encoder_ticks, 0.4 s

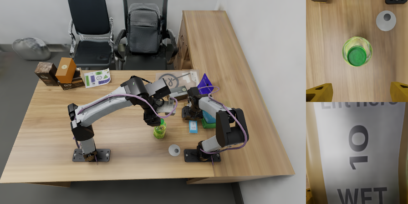R joints 11 84 43 -43 2 15, 235 -269 22, 10 -2 -99, -6 -100 1, 66. L joints -68 103 117 -86 7 20, 122 -45 263, 0 -33 -94, -100 -1 0, 57. Camera -195 -10 945, 50 -2 -87, 0 -100 2
2175,3004,2535,1557,2075,2217,66,1275,3221,3380,1067,2128,2280,57

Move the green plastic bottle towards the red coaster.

2251,2934,2716,1301,2098,2408,61,1271,3212,3210,1241,2129,2281,56
